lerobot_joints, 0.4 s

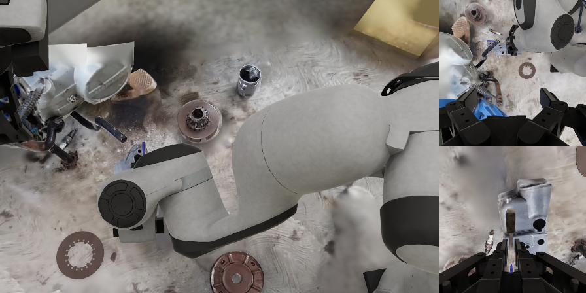R joints 52 24 12 -120 -48 147 -118, 307 218 102, 38 2 -93, 7 100 5, 10. L joints 0 -43 0 -125 -1 82 45, 299 304 521, 0 -1 -100, -100 2 0, 85. Camera 0 104 1019, 37 -6 -93, -17 -99 0
{"right_j1.pos": 52.0, "right_j2.pos": 24.2, "right_j3.pos": 11.7, "right_j4.pos": -120.4, "right_j5.pos": -47.9, "right_j6.pos": 146.7, "right_j7.pos": -118.2, "right_grip.pos": 12, "left_j1.pos": -0.3, "left_j2.pos": -43.4, "left_j3.pos": -0.5, "left_j4.pos": -125.1, "left_j5.pos": -0.5, "left_j6.pos": 81.8, "left_j7.pos": 45.1, "left_grip.pos": 100}

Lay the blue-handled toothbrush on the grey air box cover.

{"right_j1.pos": 52.2, "right_j2.pos": 26.9, "right_j3.pos": 11.6, "right_j4.pos": -117.6, "right_j5.pos": -50.5, "right_j6.pos": 145.1, "right_j7.pos": -121.4, "right_grip.pos": 1, "left_j1.pos": -0.3, "left_j2.pos": -43.4, "left_j3.pos": -0.5, "left_j4.pos": -125.1, "left_j5.pos": -0.5, "left_j6.pos": 81.8, "left_j7.pos": 45.1, "left_grip.pos": 100}
